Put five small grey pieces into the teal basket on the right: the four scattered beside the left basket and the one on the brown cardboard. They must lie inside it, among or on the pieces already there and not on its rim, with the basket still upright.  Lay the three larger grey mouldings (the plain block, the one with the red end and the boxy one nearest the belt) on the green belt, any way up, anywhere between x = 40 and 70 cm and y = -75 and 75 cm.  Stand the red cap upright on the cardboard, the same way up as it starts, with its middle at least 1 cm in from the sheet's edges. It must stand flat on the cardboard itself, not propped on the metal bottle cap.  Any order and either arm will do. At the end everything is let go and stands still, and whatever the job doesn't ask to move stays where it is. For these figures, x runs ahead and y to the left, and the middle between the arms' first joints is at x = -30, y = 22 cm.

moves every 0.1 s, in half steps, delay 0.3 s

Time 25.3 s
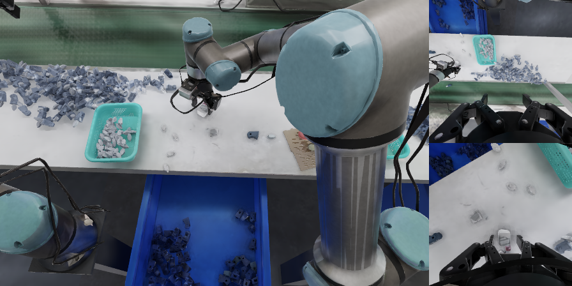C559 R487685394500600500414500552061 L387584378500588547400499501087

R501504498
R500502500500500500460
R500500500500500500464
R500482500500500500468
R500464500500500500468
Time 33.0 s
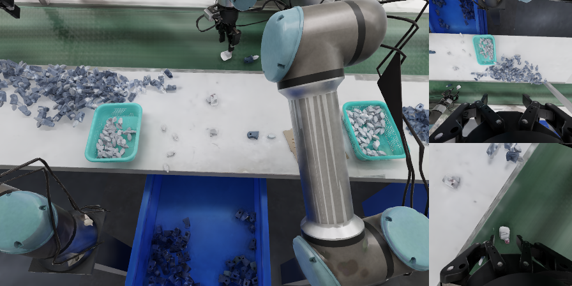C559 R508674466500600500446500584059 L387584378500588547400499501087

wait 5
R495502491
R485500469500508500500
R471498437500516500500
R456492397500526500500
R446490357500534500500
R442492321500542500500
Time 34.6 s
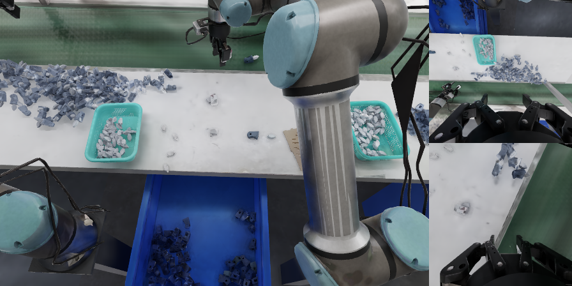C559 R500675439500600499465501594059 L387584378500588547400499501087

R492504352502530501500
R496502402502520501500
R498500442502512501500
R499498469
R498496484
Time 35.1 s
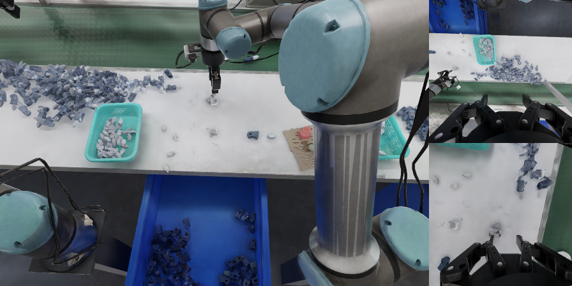C559 R497676412500600499484501599059 L387584378500588547400499501087

R499496493
hold
R500498504
R500498504
R499500506
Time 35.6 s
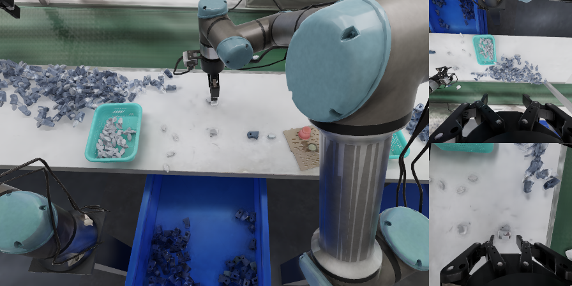C559 R496676406500600500488500599059 L387584378500588547400499501087

R500500504
R500502504
R501504503
R502504501
hold
hold
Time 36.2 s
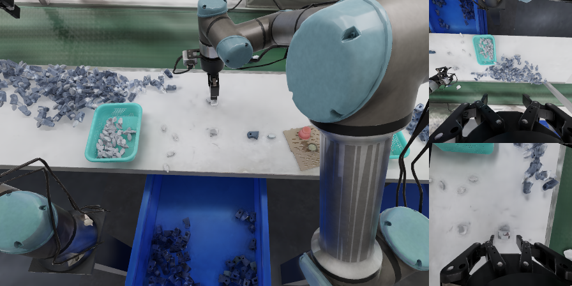C559 R496676407500600500487500599059 L387584378500588547400499501087

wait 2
R501508498
R502518496
R501526498
R501534498
R501536498
R500538500
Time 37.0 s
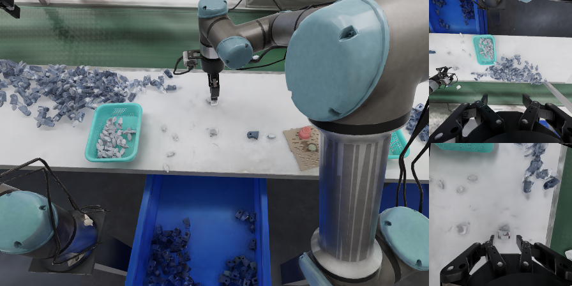C559 R496677407500600500488500599059 L387584378500588547400499501087

R500538500
R500536500
R500530500
R500524500
R500522500
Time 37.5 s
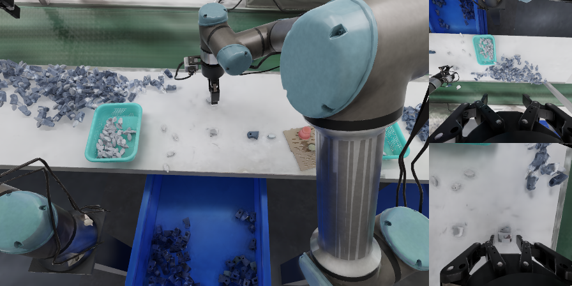C559 R496683407500600500488500599059 L387584378500588547400499501087

R500516500500500500460
R500510500500500500460
R500506500500500500460
hold
R500500500500500500460
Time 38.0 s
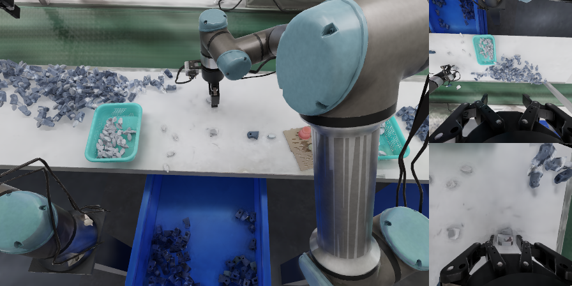C559 R497686406500600500488500599059 L387584378500588547400499501087

R500500500500500500463
R500482500500500500463
R500464500500500500463
R500452500
R499442502
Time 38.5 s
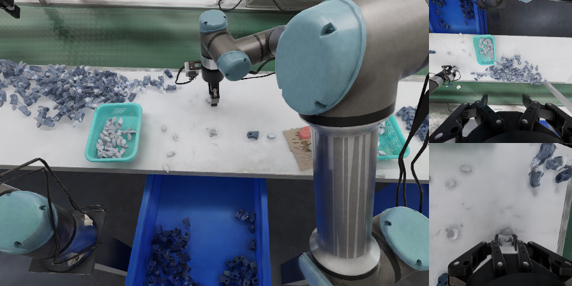C559 R497687407500600500488500599038 L387584378500588547400499501087

R499452502
R499466502
R499478502
R499486502
R499490502
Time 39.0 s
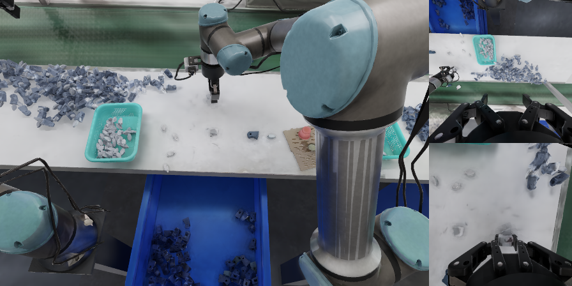C559 R497681406500600500488500599038 L387584378500588547400499501087

R499496502
hold
hold
hold
hold
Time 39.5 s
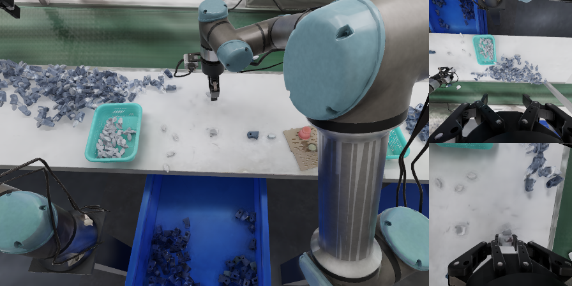C559 R497679406500600500488500599038 L387584378500588547400499501087

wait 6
R499500506
R494498528
R487496558
R481492597500502500490
R476492632500504500490
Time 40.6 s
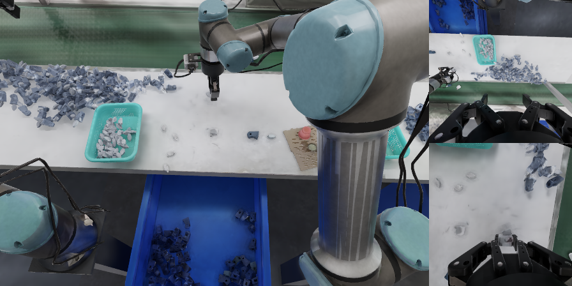C559 R496679407500600500488500599038 L387584378500588547400499501087

R473494659500506500490
R475496679500508500490
R478500692500508500490
R483502694500508500490
R490506688500508500490
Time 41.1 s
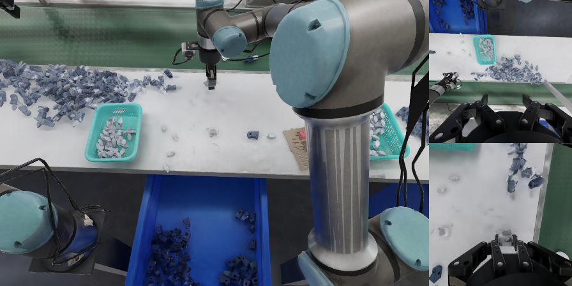C559 R493679424500600500490500599038 L387584378500588547400499501087

R496510676500508500490
R502512657500508500490
R507512632500508500490
R507512606500506500490
R508508576
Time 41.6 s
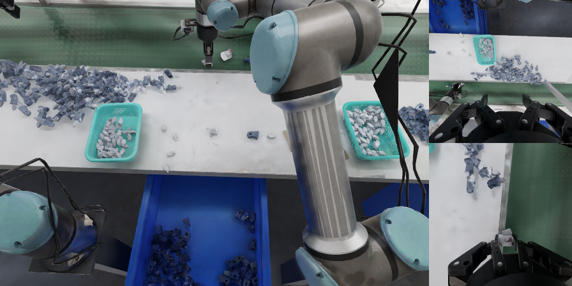C559 R491680453500600500494500600038 L387584378500588547400499501087

R505504548
R503502528
R502500514
R501498507
hold
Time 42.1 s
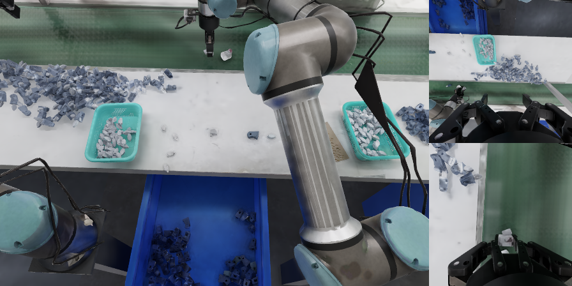C559 R492681466500600500496500600038 L387584378500588547400499501087

hold
hold
hold
R498508499
R498518499
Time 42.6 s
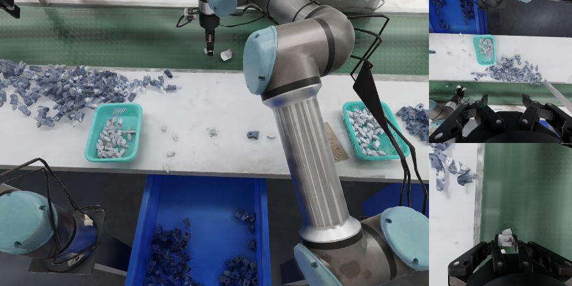C559 R492681467500600500497500600038 L387584378500588547400499501087

R498526499
R498534499
R499532497
R499530497
R499522497
R499514497
R499508497500500500518
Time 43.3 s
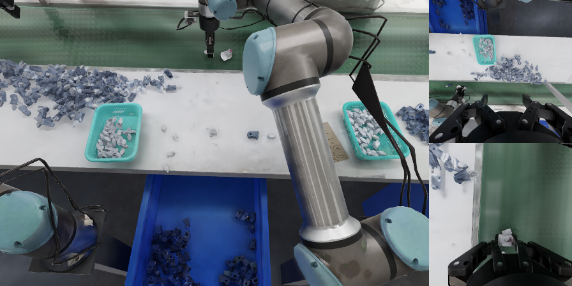C559 R492685467500600500497500600038 L387584378500588547400499501087

R499504497500500500518
R500502500500500500518
R500500500500500500518
R500482500500500500518
R500464500
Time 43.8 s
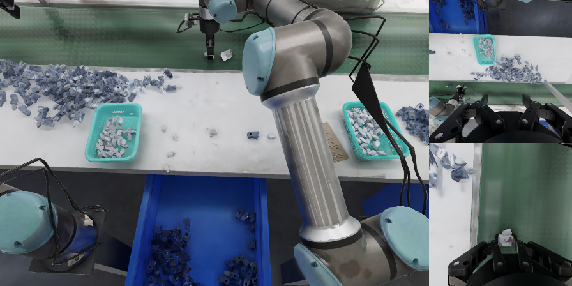C559 R492687467500600500497500600038 L387584378500588547400499501087

R500434500
R499406502
R499412502
R499428502
R499450502
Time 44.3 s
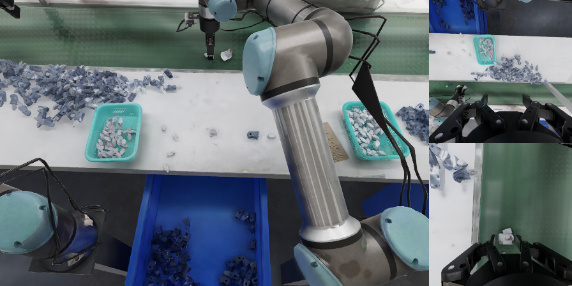C559 R492683466500600499497501600056 L387584378500588547400499501087

R499468502
R499480502
R499486502
R499488502
R499490502
